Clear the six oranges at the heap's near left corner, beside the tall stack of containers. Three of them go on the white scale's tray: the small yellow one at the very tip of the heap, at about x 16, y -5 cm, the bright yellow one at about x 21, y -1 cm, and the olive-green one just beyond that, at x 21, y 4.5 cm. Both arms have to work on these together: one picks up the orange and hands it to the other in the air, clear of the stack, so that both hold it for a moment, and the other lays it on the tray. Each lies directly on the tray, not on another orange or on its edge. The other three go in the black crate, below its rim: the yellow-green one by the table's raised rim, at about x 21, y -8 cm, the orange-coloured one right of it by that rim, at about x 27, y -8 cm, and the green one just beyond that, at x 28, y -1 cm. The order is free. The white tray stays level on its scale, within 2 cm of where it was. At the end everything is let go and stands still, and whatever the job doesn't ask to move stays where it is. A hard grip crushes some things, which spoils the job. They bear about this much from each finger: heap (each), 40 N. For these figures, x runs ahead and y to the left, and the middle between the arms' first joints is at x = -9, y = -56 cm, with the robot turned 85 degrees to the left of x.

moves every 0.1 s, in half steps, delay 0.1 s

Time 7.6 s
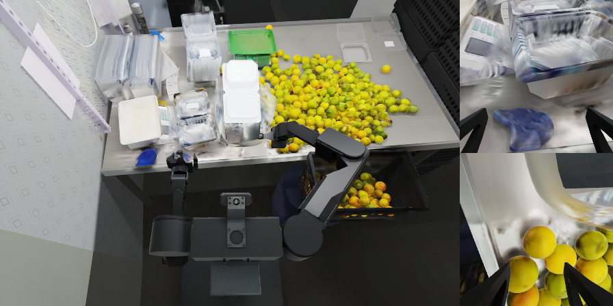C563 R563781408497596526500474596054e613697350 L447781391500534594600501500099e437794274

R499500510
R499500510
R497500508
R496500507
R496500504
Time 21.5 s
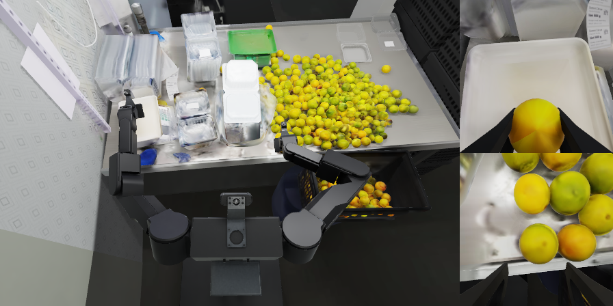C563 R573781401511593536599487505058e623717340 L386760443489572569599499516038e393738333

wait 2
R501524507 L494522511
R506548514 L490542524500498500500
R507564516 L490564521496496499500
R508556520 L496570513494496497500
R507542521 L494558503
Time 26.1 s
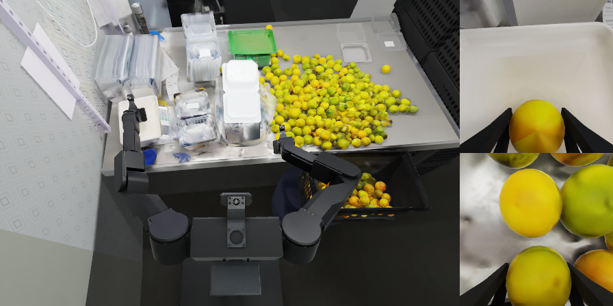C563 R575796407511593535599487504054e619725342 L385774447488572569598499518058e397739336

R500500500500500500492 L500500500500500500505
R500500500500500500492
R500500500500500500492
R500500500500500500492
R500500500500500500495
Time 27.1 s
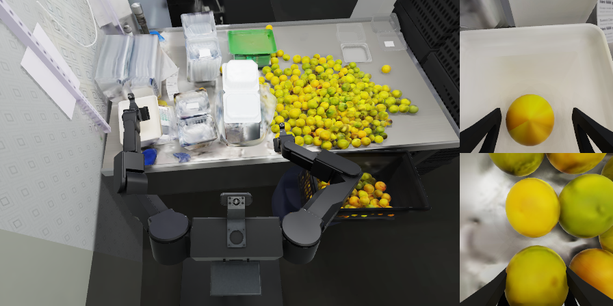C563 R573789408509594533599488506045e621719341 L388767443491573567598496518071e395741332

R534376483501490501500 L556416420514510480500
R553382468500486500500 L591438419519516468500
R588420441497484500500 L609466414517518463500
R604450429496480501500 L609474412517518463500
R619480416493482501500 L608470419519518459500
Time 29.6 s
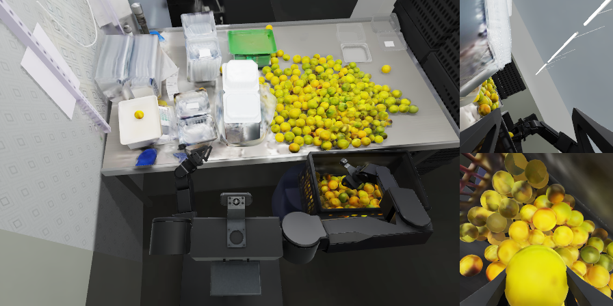C563 R647792358488598515576500565045e648698291 L482755387572457554481413455071e449795285

R501504493 L497508494
R503502494 L497506497
R501502496 L496502499
R501502496
hold
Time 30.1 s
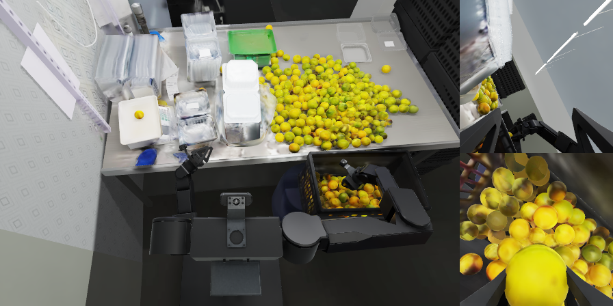C563 R648792357488598514576500565045e648699291 L481756387572457554481412456071e449795285

hold
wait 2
R503524497
R501550496
R496592490
R492616497
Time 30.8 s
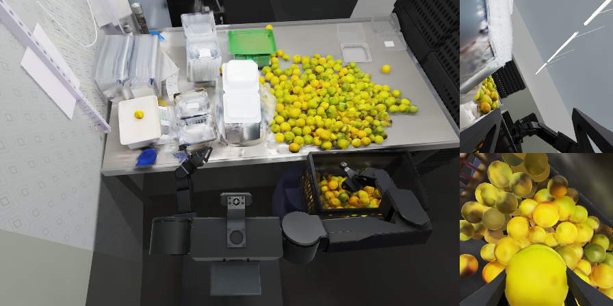C563 R649800355489598516577498564045e647701294 L481756387573458554482412456071e449795285

R489614500
R494598500
R504570504
R503554503
R500528508
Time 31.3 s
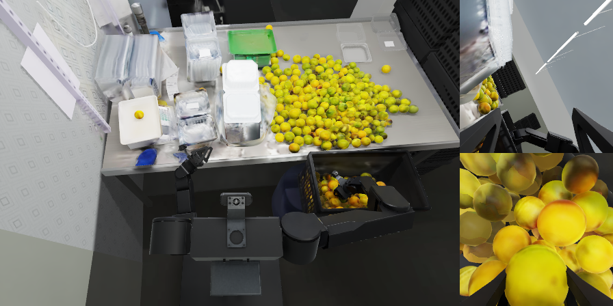C563 R648822354488598514576500564045e644711305 L481756387573458554482412456071e449795285

R497512508
R497504508501500501517
R496504507501500501517
R497504506500500500511
R494504506
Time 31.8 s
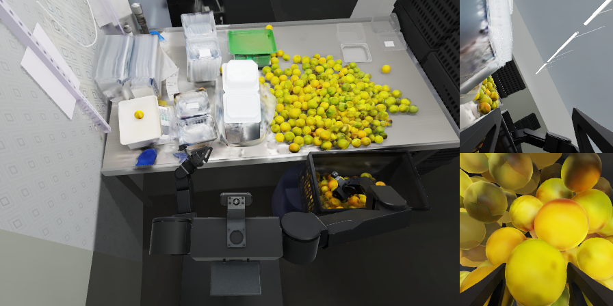C563 R648823355488598514577500564060e644712306 L481756387573458554482412456071e449795285

R494504506
R494502506
R497502503
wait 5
R499470501
R497440503501504499500
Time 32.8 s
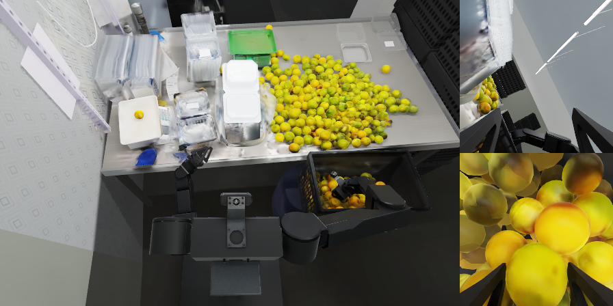C563 R648823355489599513576500565061e644712306 L481756387573458554482412456071e449795285

R491392514507506501500
R493360518511508503500
R490350521514508503500
R483352517513506501500
R474354522513508501500
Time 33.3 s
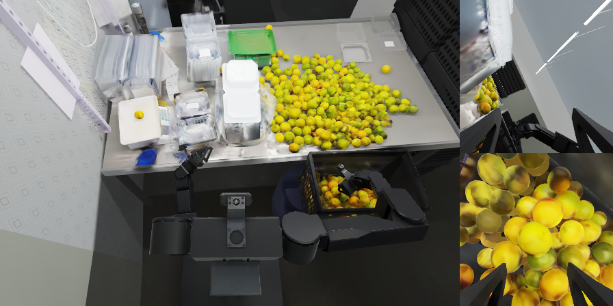C563 R648796355492599514581498559061e647700292 L481756387573458554482412456071e449795285

R469354528516510502500
R446370542518516499500
R429382550520522497500
R395412562521520499500
R381436570524524496500
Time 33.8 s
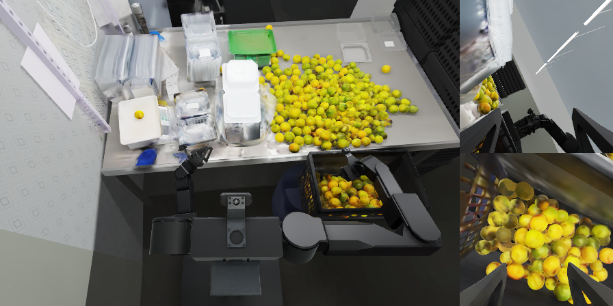C563 R639769365502597526592488537061e648695284 L481756387573458554482412456071e449795285

R365468571521522499500
R348484580521518499500
R357492577520520497500
R362494574521520496500
R368506571518522496500
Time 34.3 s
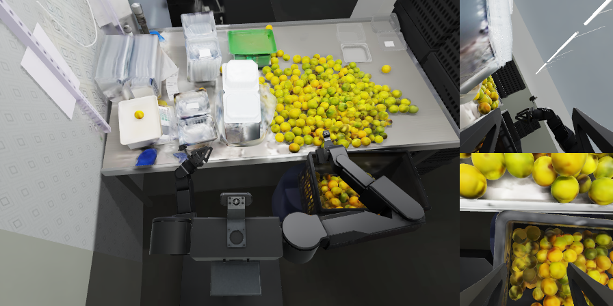C563 R612765384518590540598479504061e643703305 L481756387573458554482412456071e449795285

R369520567516522496500
R385554557513520496500
R402578552511520497500
R447586532504518496500
R472574522503510497500
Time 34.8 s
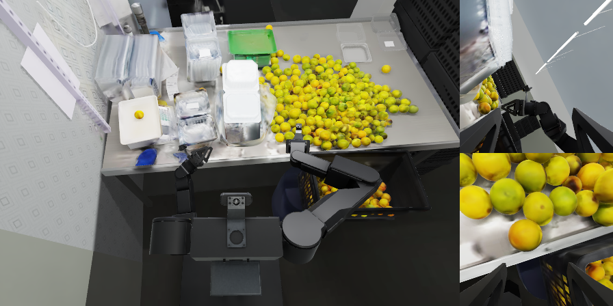C563 R585778398528585545596478482061e628716334 L481756387573458554482412456071e449795285

R500536511503508497500
R510510504
R503490509
R500488508
R500488508
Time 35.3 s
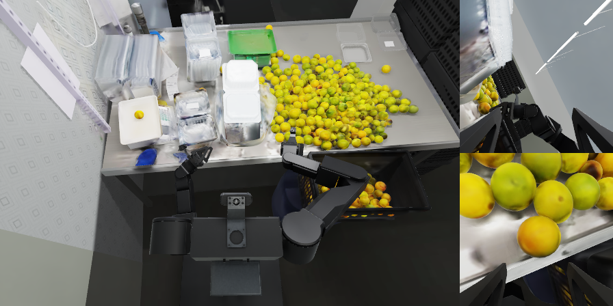C563 R586784399531584544595476479061e624722338 L481756387573458554482412456071e449795285

R501488507
R501490507
R501492504
R501496501
hold
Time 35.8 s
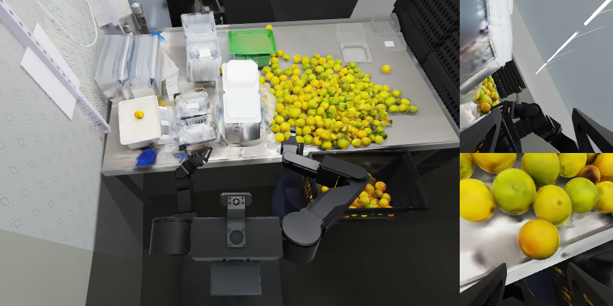C563 R586783399531584545595477478061e623722339 L481756387573458554482412456071e449795285

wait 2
R511518514500508500500
R520536528500516500500
R522556528497516500500
R518570516493508501500
R520562509493504501500
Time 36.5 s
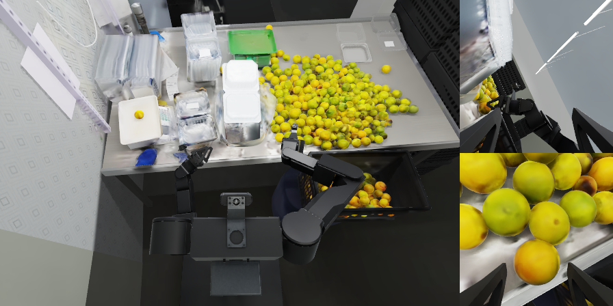C563 R589788407534582546593477472061e621725340 L481756387573458554482412456071e449795285

R518550504494504500500
R507534499
R497526491
R496518490
R494518489
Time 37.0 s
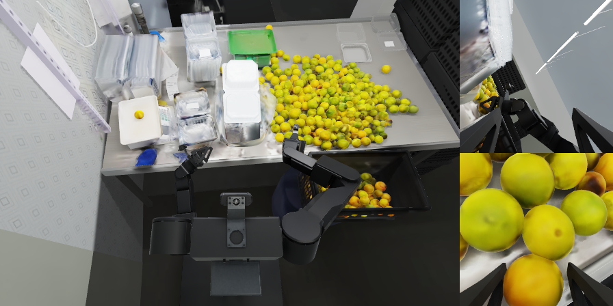C563 R592792409536582545592476470061e620729339 L481756387573458554482412456071e449795285

R494518489
R496514493
R496508496
R500504497
R500504497
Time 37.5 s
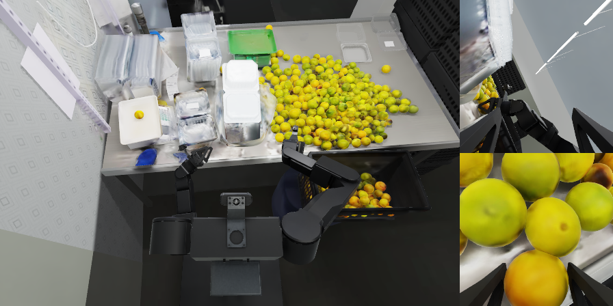C563 R591794408535583543593476470061e620730339 L481756387573458554482412456071e449795285

hold
hold
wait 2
R500500500500500500495
R500500500500500500495
R500500500500500500492
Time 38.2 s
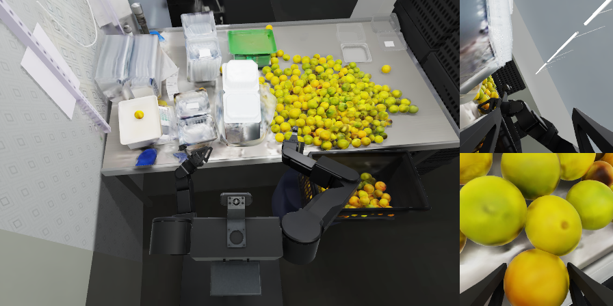C563 R591794407535583543593476471058e620730339 L481756387573458554482412456071e449795285

R500500500500500500492
R500500500500500500492
R500500500500500500492
R500500500500500500492
R500500500500500500495
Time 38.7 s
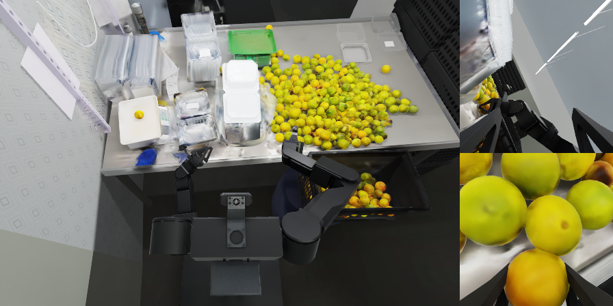C563 R591794407535583543593476471049e620730339 L481756387573458554482412456071e449795285

R500500500500500500495
R500480500500500500506
R500460500499498501500
R503416503499492501500
R504380504501488501500
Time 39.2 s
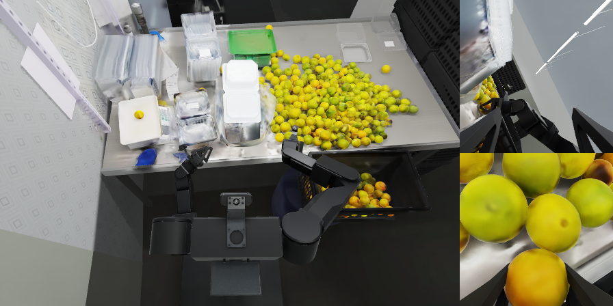C563 R589790406533586540594477473049e623725337 L481756387573458554482412456071e449795285

R537360492503482500500
R554368472496474501500
R591408441490470501500
R611438430491466503500
R624468417490470504500
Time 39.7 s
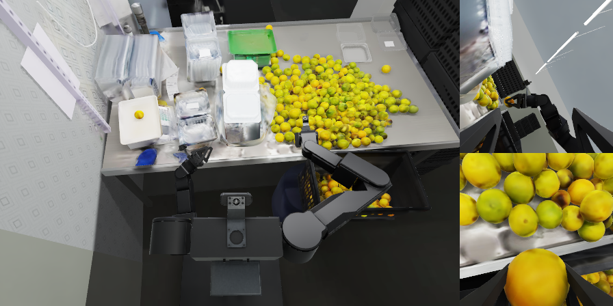C563 R603767398519590540598479502049e636706322 L481756387573458554482412456071e449795285

R624474420490470504500
R622478422490470504500
R633480427491474503500
R642480427490476501500
R640482429490476501500
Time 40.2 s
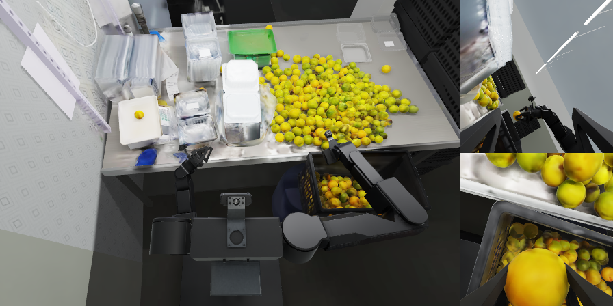C563 R628767377500595530591487540049e647698293 L481756387573458554482412456071e449795285

R638496432490476501500
R640512432490476501500
R628552439489478500500
R615586440486484500500
R580622450483486497500
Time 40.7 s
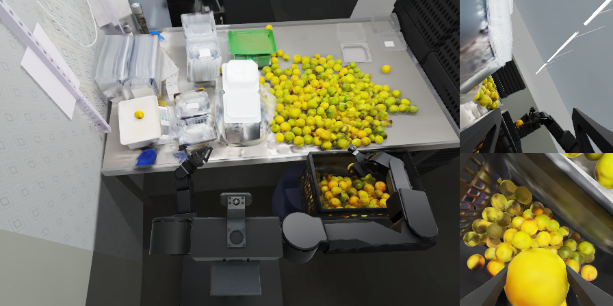C563 R654774361488597521575495566049e648697287 L481756387573458554482412456071e449795285

R544632479487488499500
R517636489489486500500
R516638487490488499500
R520624483492496497500
R518610485492500494500
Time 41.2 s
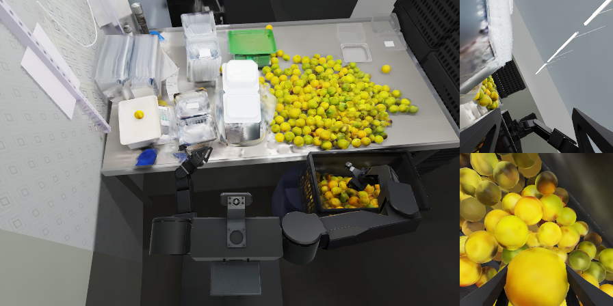C563 R658807359484598515568500573049e645706303 L481756387573458554482412456071e449795285

R516580490494500494500
R513558490
R514528492
R513510490
R507504493497498497514
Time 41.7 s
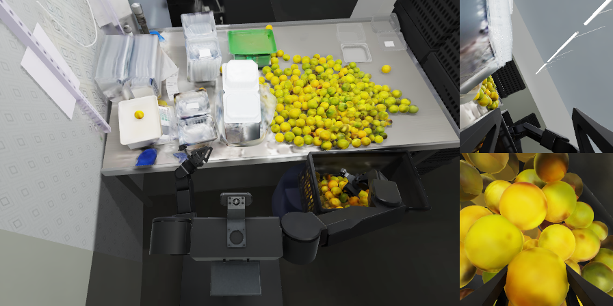C563 R659819359486598514569500573049e642715311 L481756387573458554482412456071e449795285

R506502494499498499513
R506502494499498499509
R503504494
R501502496
hold
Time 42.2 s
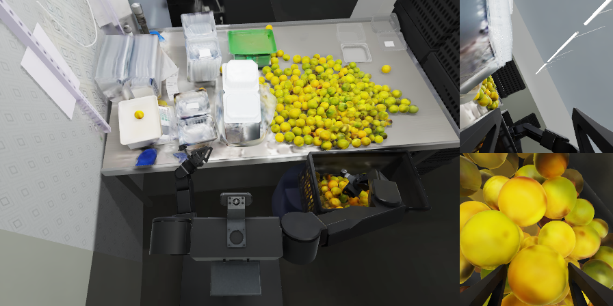C563 R660819358486598513568500573061e642714310 L481756387573458554482412456071e449795285

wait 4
R497472503
R496444504500498500500
R491396514506496503500
R497366514508498503500
R496352518513498504500
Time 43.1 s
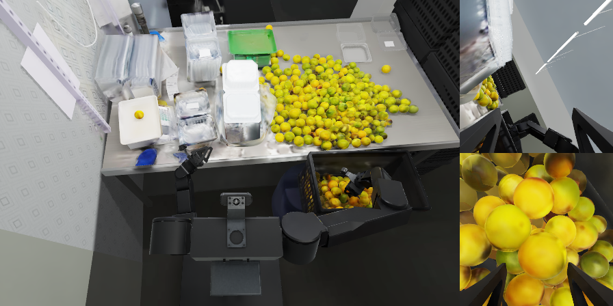C563 R660805357488599508566502576061e644708305 L481756387573458554482412456071e449795285

R489356520513496504500
R477362528513494504500
R469362534513494504500
R446380548513490504500
R432394559513486504500
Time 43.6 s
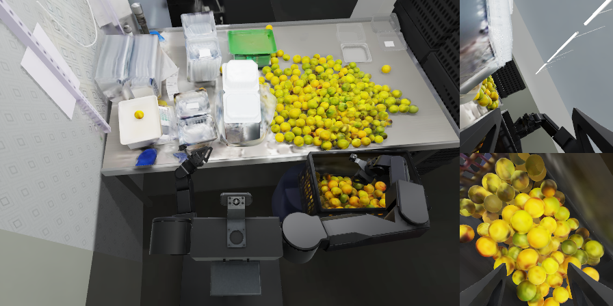C563 R654775363486598512562500579061e647698295 L481756387573458554482412456071e449795285

R409426567511482506495
R396450583514482506495
R378474587511478509500
R378484584510478507500
R385488583508480506500
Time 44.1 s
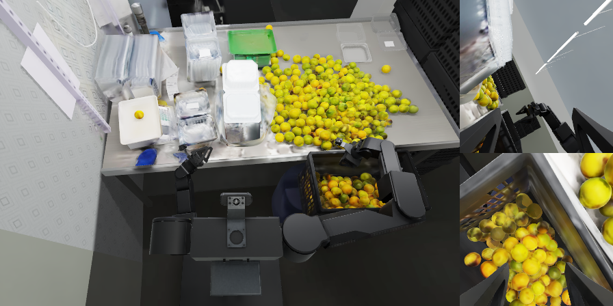C563 R632766379481597515551497586056e645698303 L481756387573458554482412456071e449795285

R384488581510482507500
R383488584511482506500
R385488580511480506500
R388490580510482507500
R393490583508484506500
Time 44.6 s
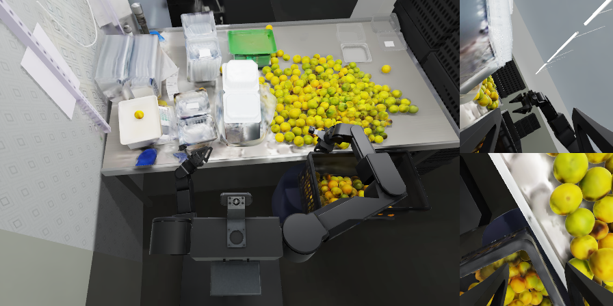C563 R606767396475595517538494592056e638701320 L481756387573458554482412456071e449795285

R402498586508486503500
R405502586510488504500
R413528577510488504500
R426556567507488504500
R452572539501494504500
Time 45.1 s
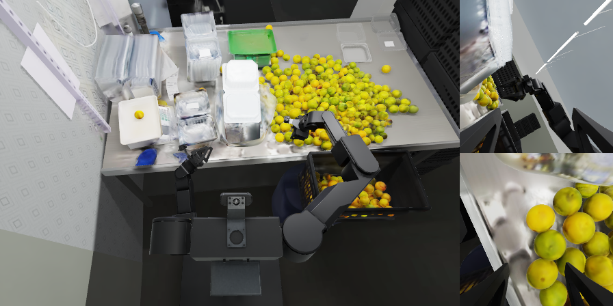C563 R579773417469593520522487597056e623706341 L481756387573458554482412456071e449795285

R476568524500498503500
R499530513
R510506507
R503492506
R501494504
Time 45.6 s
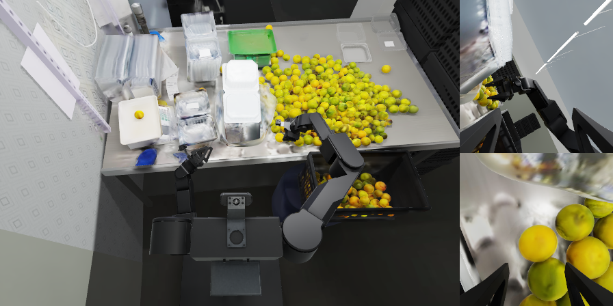C563 R576782419469593519520487597056e617711347 L481756387573458554482412456071e449795285

R501494504
R501494504
R501494501
R501498501
hold
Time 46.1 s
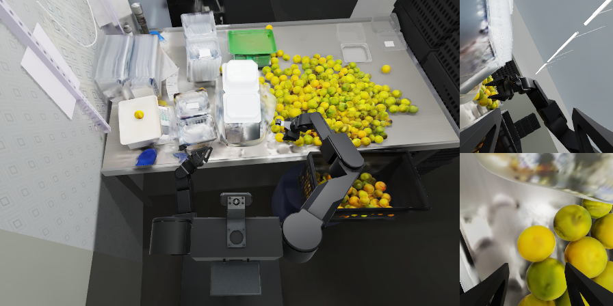C563 R576782420468593519521487597056e616712347 L481756387573458554482412456071e449795285

hold
R494524503
R487548504
R480566503
R472564503
R477550506
R487544504
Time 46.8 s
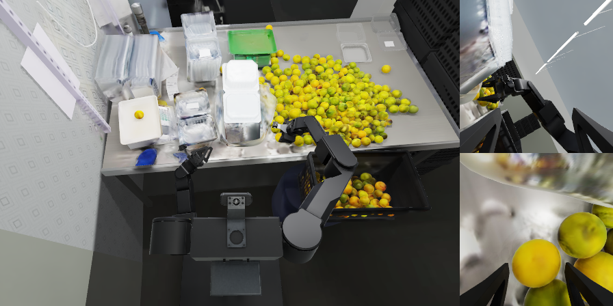C563 R572792422467592521522486597056e613716349 L481756387573458554482412456071e449795285

R496530499
R499518499
R497508497
R497508497
R496506496
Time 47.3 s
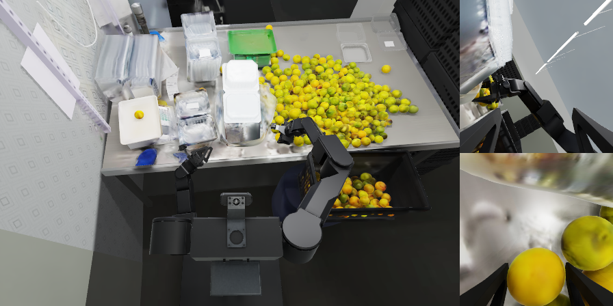C563 R572795423467592520522487597056e611718351 L481756387573458554482412456071e449795285

R496506496
R494504497
R496504499
hold
hold
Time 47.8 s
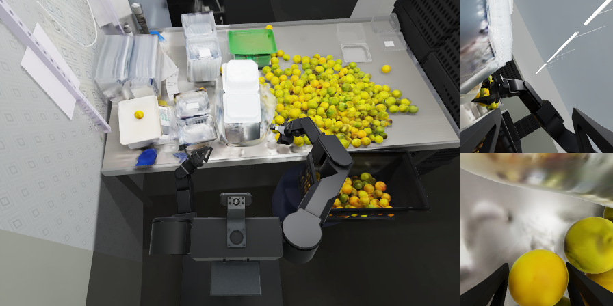C563 R571796422468593520521487597056e610718351 L481756387573458554482412456071e449795285

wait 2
R500500500500500500495
R500500500500500500495
R500500500500500500492
R500500500500500500492
R500500500500500500492
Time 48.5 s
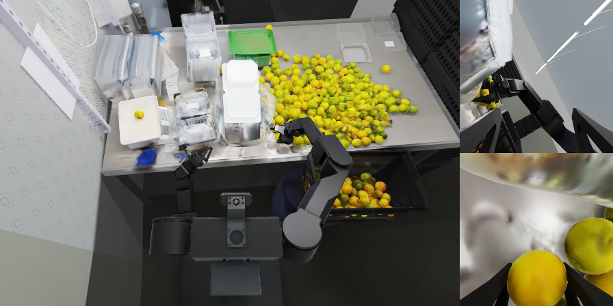C563 R571796422468593520521487597046e610718351 L481756387573458554482412456071e449795285

R500500500500500500492
R500500500500500500492
R500500500500500500495
R500500500500500500495
R500480500501500501506
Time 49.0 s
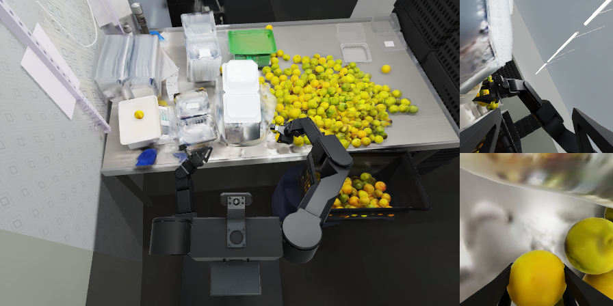C563 R571796422468593520521487597044e611717351 L481756387573458554482412456071e449795285

R500458500
R499416499503498509500
R500380503508496514500
R496360493515496524500
R478362472520492534500
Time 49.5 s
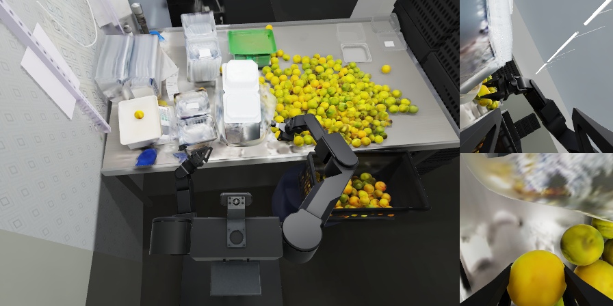C563 R569780420460590520520487597044e616713347 L481756387573458554482412456071e449795285

R461392443521486541500
R448410430522482545500
R433434426522482545500
R426456427520482543500
R408462436518480544500
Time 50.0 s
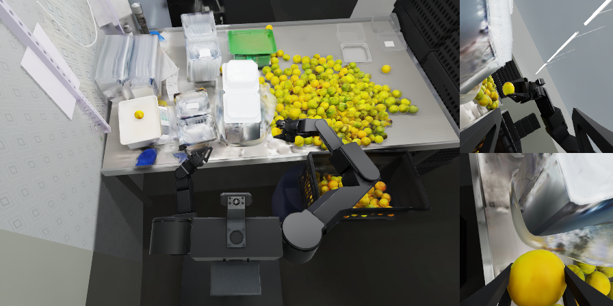C563 R555761406427563527515476596044e628713335 L481756387573458554482412456071e449795285

R401462451521482544500
R390468460521482544500
R380474467520482543500
R363476472520480543500
R363476475518480544500
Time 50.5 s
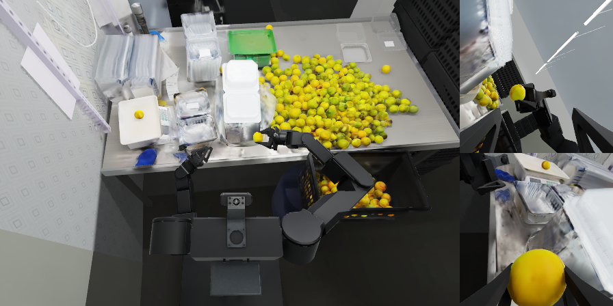C563 R528755399407526524513464592044e625725335 L481756387573458554482412456071e449795285

R370480479517482543500
R374482484517484540500
R376482488515486541500
R381486494515488541500
R407492499511490531500
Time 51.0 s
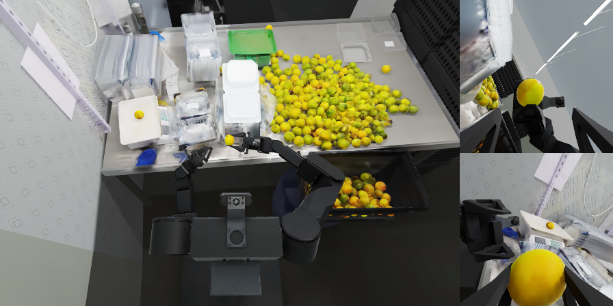C563 R498751393401491511514454588044e609739344 L481756387573458554482412456071e449795285

R429496502507494524500
R470498513506500511500
R493508510
R506506509
R507502507
